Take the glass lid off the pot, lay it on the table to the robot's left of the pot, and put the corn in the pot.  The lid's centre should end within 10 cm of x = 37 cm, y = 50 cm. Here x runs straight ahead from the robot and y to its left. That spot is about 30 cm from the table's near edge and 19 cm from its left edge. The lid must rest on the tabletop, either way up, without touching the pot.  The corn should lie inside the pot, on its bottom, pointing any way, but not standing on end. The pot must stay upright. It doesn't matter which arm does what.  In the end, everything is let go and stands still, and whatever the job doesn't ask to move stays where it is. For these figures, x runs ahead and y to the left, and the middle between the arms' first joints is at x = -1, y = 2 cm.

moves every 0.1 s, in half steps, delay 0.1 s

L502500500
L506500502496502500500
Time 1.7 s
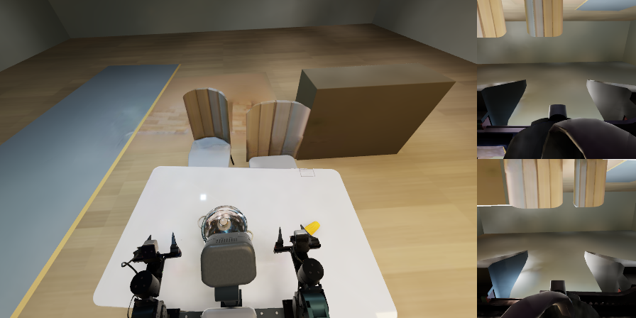C546 R544678329491509599400499491085 L416677323489505599401499489086

L512500505492506499500
L517498509490508499500
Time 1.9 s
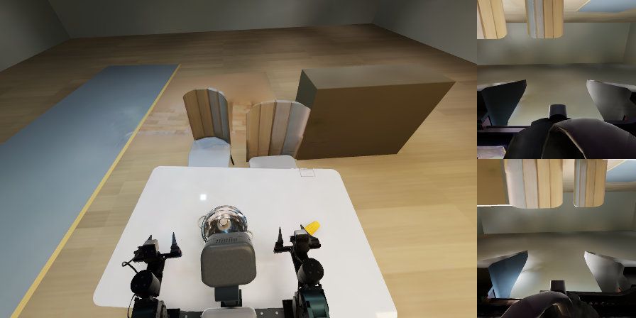C546 R544678329491509599400499491085 L416678323490508599400499490086

L527496512486512501500
L533496516484516501500
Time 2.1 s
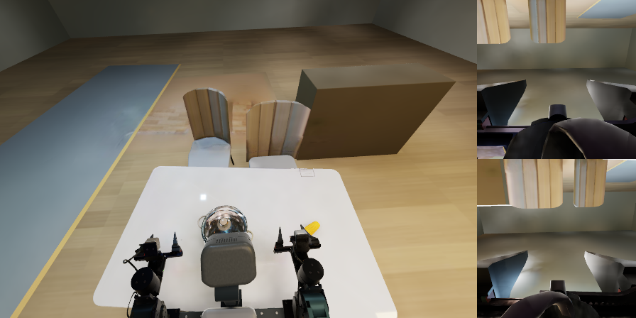C546 R544678329491509599400499491085 L419679324494514599400500494086

L537496520482516503500
L544502527480520503500
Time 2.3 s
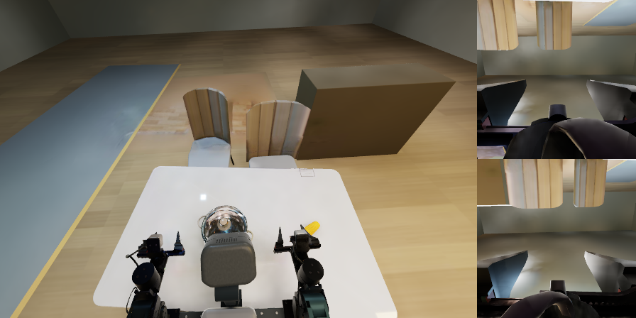C546 R544678329491509599400499491085 L422679325498519598400499498086

L548502531480520505500
L552506535478522505500
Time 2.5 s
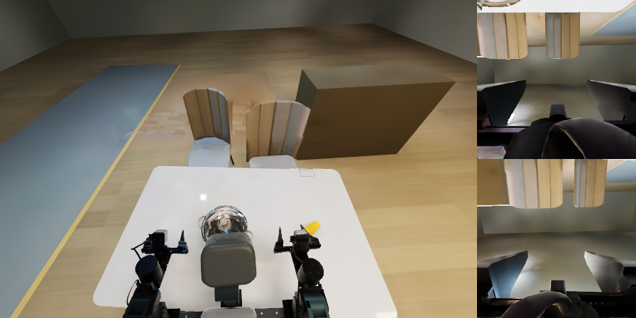C546 R544678329491509599400499491085 L426680328504527596400499505086

L558512540478524505500
L561520542476524504500
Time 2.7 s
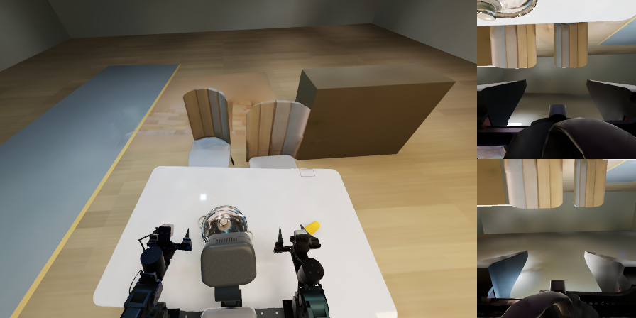C546 R544678329491509599400499491085 L432682332512538592401499513086

L567526543476524506500
L571532541478526507500
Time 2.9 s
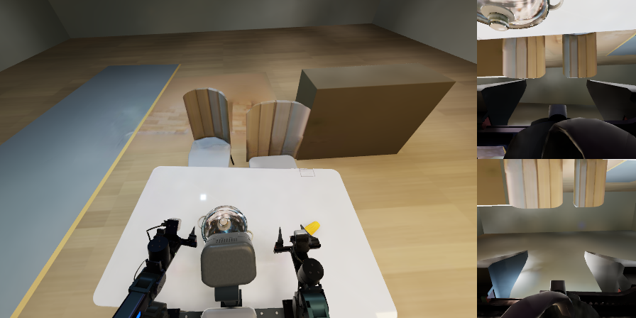C546 R544678329491509599400499491085 L438685336518547586402499521086

L572540539478526507500
L574546537478524507500
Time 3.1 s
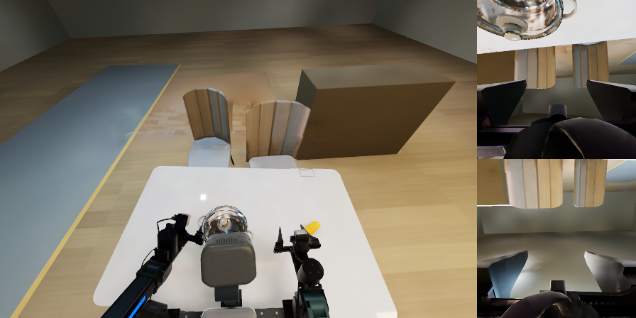C546 R544678329491509599400499491085 L443689339523553582404499527086

L574550533479524509500
L570554527481522509500
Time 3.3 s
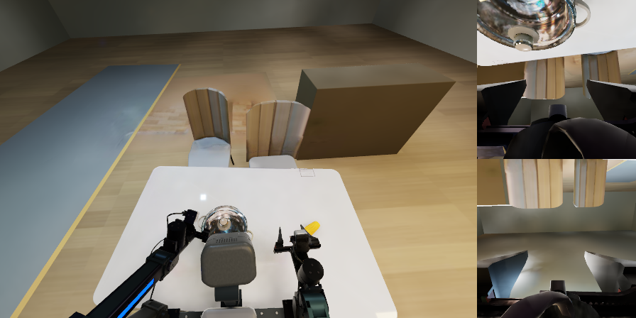C546 R544678329491509599400499491085 L450694342527561575406499534086

L565554520484520507500
L559554516486518505500
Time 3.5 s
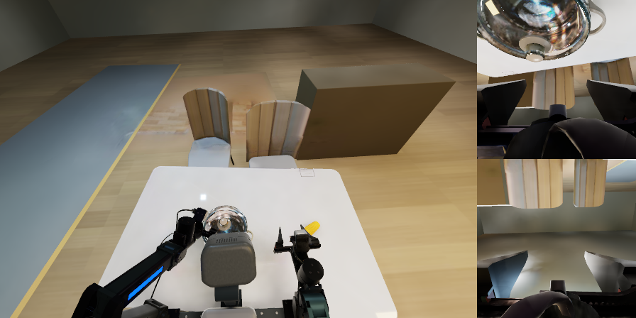C546 R544678329491509599400499491085 L458701344531568567409499542086

L553550512488518505500
L544542507490514505500
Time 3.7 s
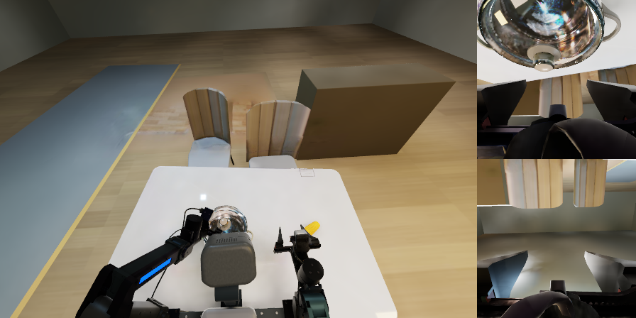C546 R544678329491509599400499491085 L462705345532571563411500545086

L534530504492512503500
L522518503496508502500
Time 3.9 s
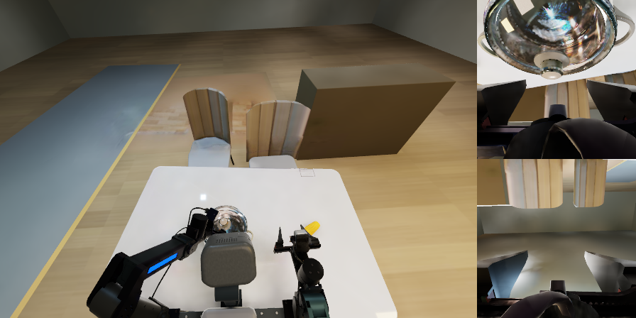C546 R544678329491509599400499491085 L465709345533574559413500549086

L512508503
L506504502
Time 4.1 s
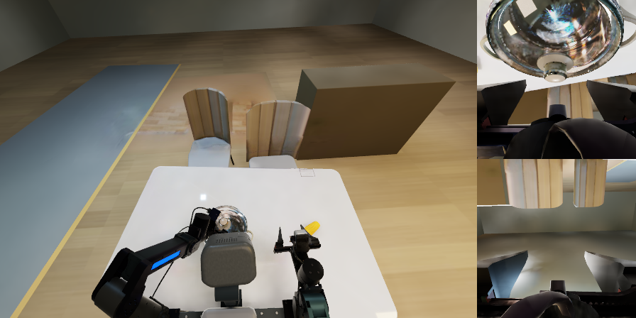C546 R544678329491509599400499491085 L467711346534575557414501550086

L504502502
L504502502
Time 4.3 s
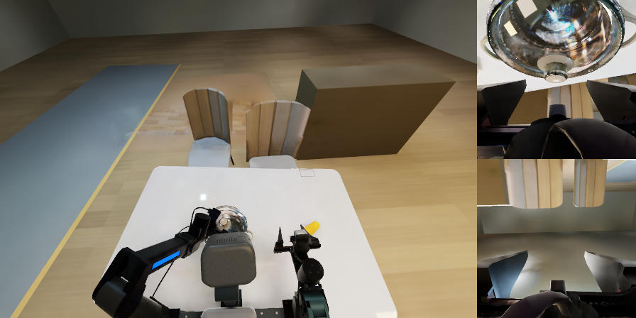C546 R544678329491509599400499491085 L467711346534575557414501550086

L504502502
L504502502
hold
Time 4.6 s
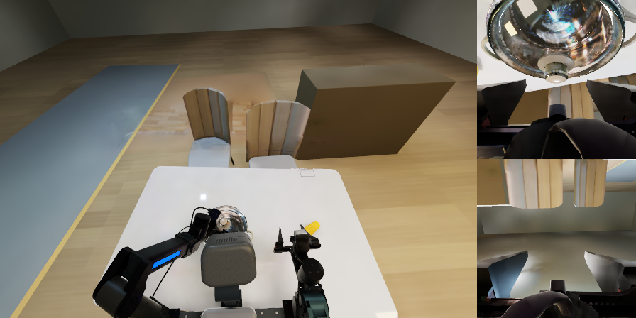C546 R544678329491509599400499491085 L467711346534575557414501551086

hold
hold
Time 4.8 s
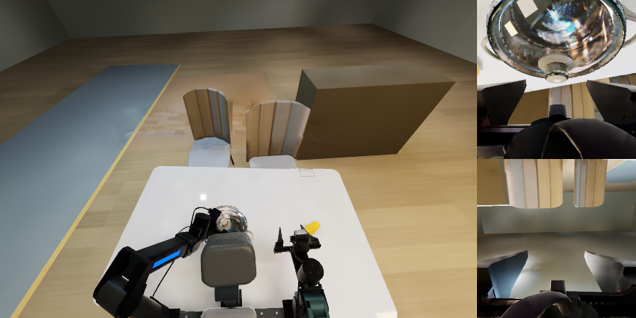C546 R544678329491509599400499491085 L467711346535574557414501551086

hold
L505512508500500500489
L511522517500500500489
L518536529500500500493
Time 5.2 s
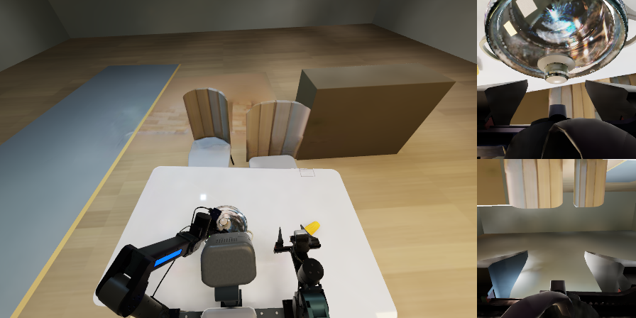C546 R544678329491509599400499491085 L468713347535575557414501551078

L524542538
L516528525
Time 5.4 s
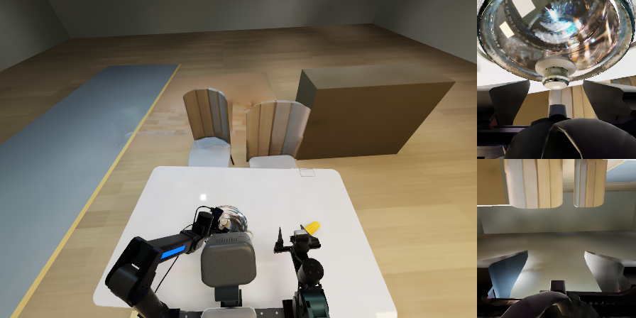C546 R544678329491509599400499491085 L470718351534575556414501552075

L511518517
L509516517
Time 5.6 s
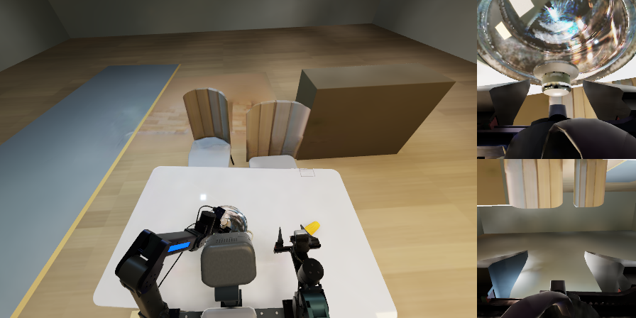C546 R544678329491509599400499491085 L471719352535575556415501552074

L505514510500498500460
L500506502500498500460
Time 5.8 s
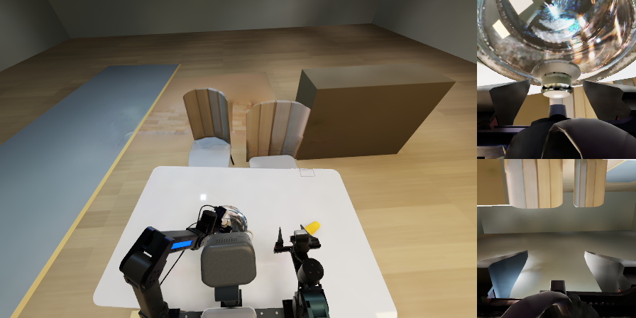C546 R544678329491509599400499491085 L472721354535575557415501552067

L500500500500498500460
L500502500500498500460
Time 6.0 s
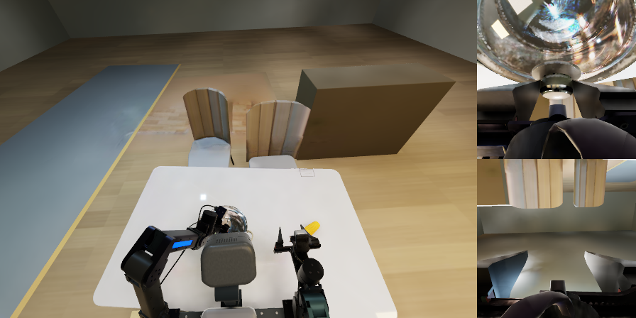C546 R544678329491509599400499491085 L472721354535574557415501552043

L500502500500498500460
L498502500500498500460
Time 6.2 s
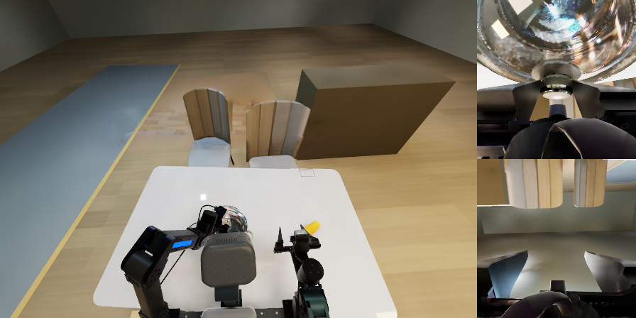C546 R544678329491509599400499491085 L472721354535574557415501552043

L498492500
L500484500
L500466500
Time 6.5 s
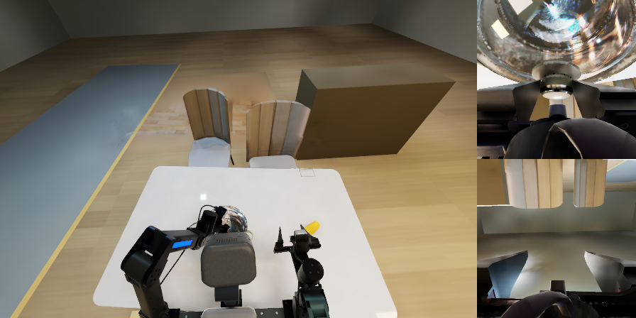C546 R544678329491509599400499491085 L472721354535575557415501552043

L500448502
L503444508
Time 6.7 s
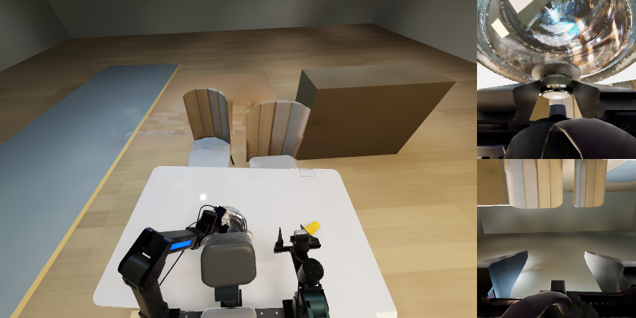C546 R544678329491509599400499491085 L471720352533577554414501552043

L509442517508500497490
L509456517508500495490
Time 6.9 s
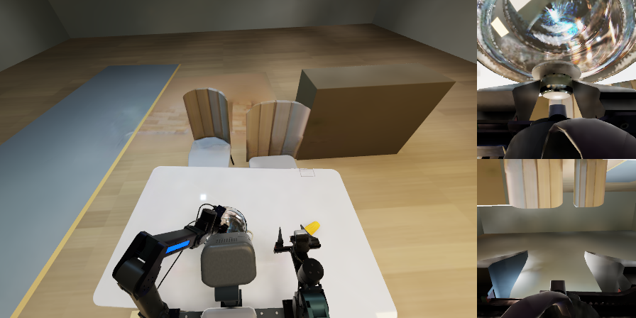C546 R544678329491509599400499491085 L471715352533578554414501552043

L507470514508500495490
L509476515508500497490
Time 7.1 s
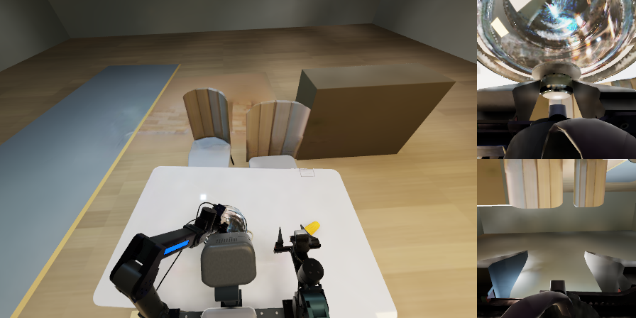C546 R544678329491509599400499491085 L471715352533577554414500552043

L509476515508500495490
L509476515508500495490
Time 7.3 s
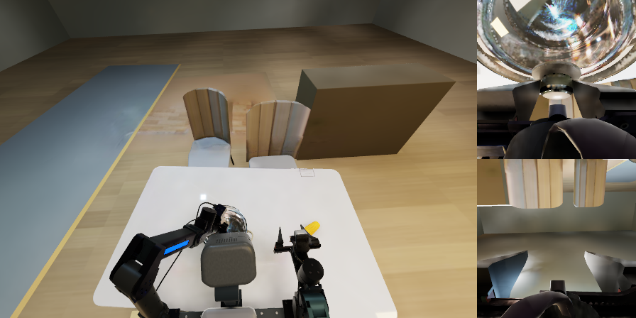C546 R544678329491509599400499491085 L471715352533578554414501551043

L509476517508500495490
L509478515508500497490
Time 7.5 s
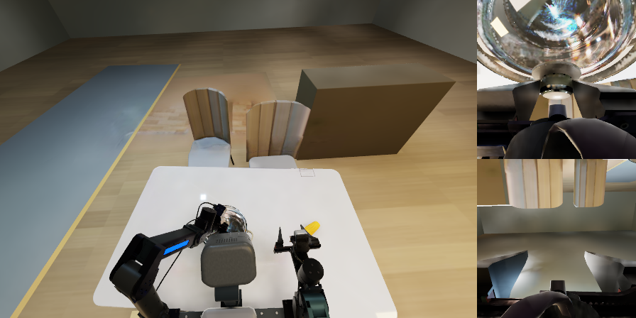C546 R544678329491509599400499491085 L471714352533577554414501551043

L507484511506500496490
L504492506
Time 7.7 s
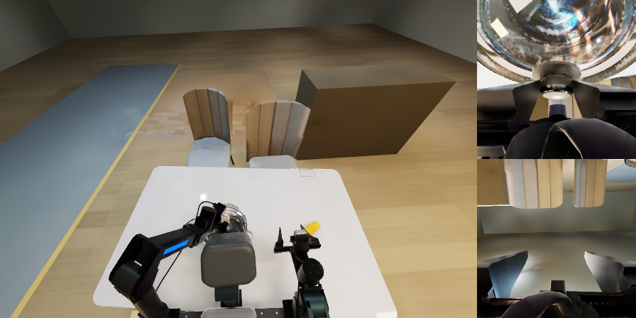C546 R544678329491509599400499491085 L472713353534576556414500551043

L502496502
hold
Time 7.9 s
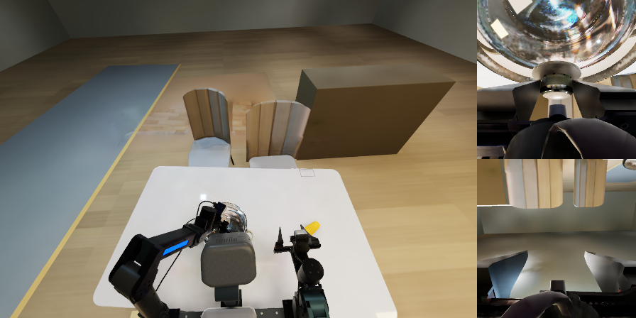C546 R544678329491509599400499491085 L472712354534575557414500551043

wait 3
R504502506495500492500 L484500499
R507504512491500483500 L468500498
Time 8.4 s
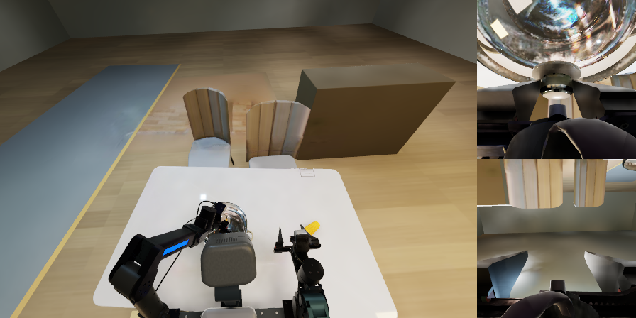C546 R544679330492510599400500492085 L472712354534575557414501551043

R511500521488500473500 L446502496500496500490
R514492527486498465500 L430504495500494502490
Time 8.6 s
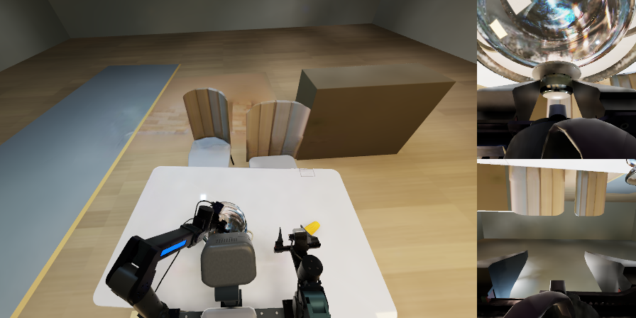C546 R545682331493517598400505492085 L468711354534575557413501550043

R518496529484496463500 L426502495500490502490
R520500529483494461500 L430500495500490500490
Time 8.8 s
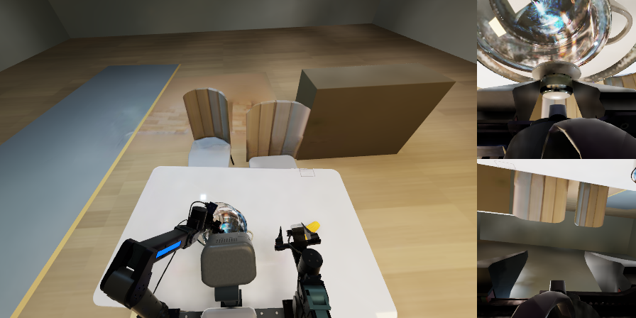C546 R547683333495525597402515491085 L461711354531575559412501547043

R522504532480490463500 L432502494500490500490
R524506532480488463500 L430504491498488500490
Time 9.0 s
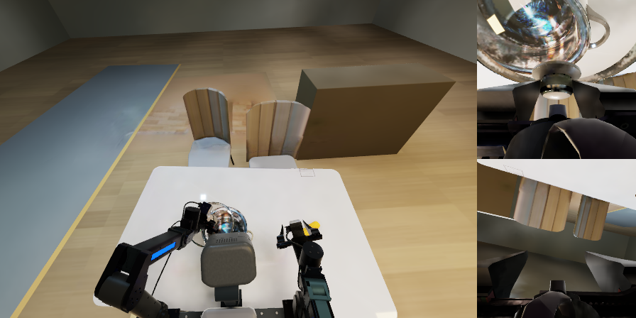C546 R549684336497533594404526488085 L454711353529575560409501542043

R524510530480486463500 L430502493500488500490
R524514530478486464500 L430502493500488500490
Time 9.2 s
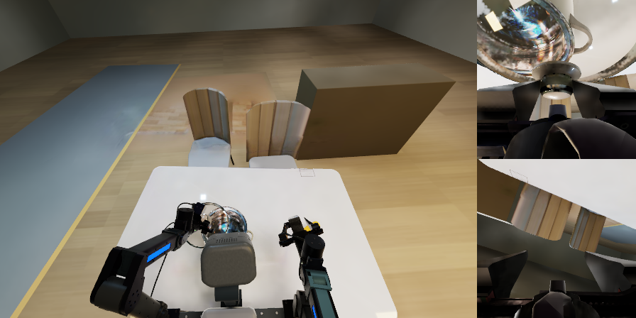C546 R552686338498540592408535483085 L447711353525575562407501537043

R528518530476484464500 L430504491498488500490
R530522530476482466500 L430502493498488500490
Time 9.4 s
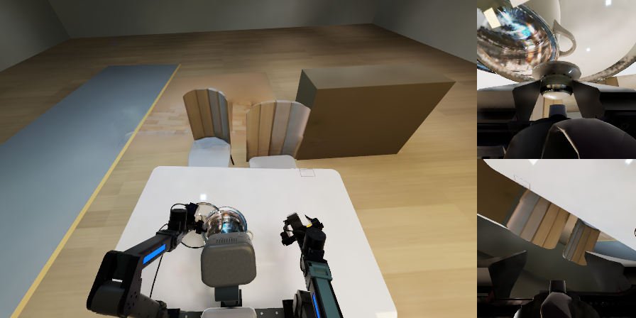C546 R556689342500550586415545474085 L438710353521574563405500531043

R530524528476480468500 L432502492498488500490
R532526528476478470500 L433504490498490498490
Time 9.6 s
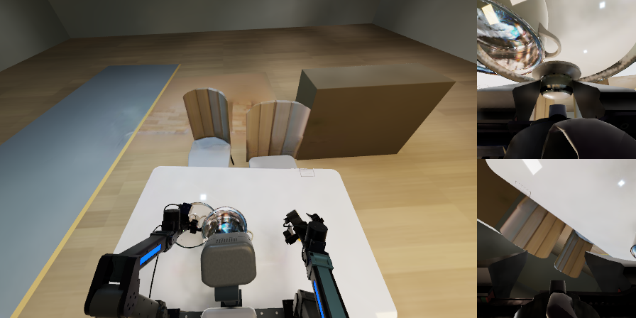C546 R558691343501556583420550467085 L432710353518574564404500527043

R534530528474476470500 L433508490498490498490
R532532528474474472500 L433508490498490498490
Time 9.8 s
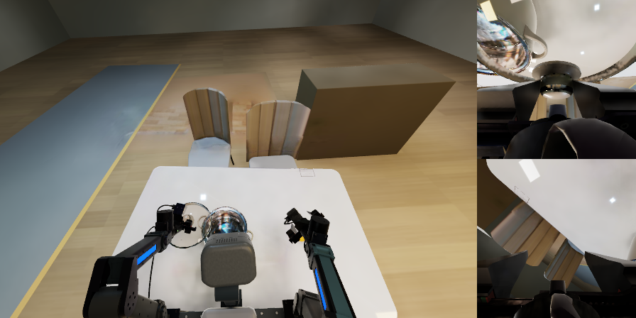C546 R562695346502563577427554458085 L425710353515574565402500522043

R532534526474474474500 L434510492498488500490
R534536526472472476500 L434514492498488498490
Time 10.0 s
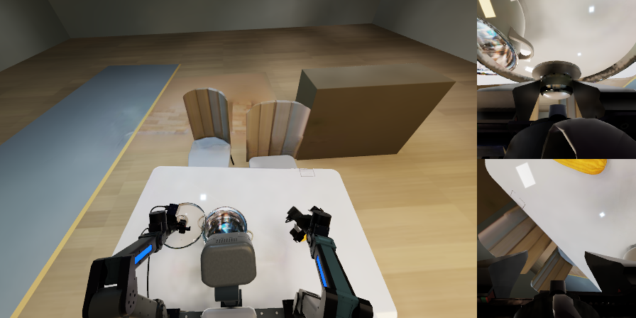C546 R566698348502570571435555448085 L418710352511574566401500517043

R534540524471470478500 L436520492498490498490
R537542522471470480500 L436518496500490498490
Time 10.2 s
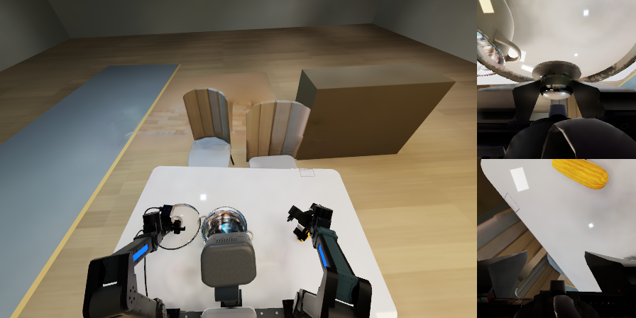C546 R570702351502576565444554438085 L411711351508575566401501511043

R535546520471468484500 L438520498500490498490
R535546518471466484500 L438522498500490498490
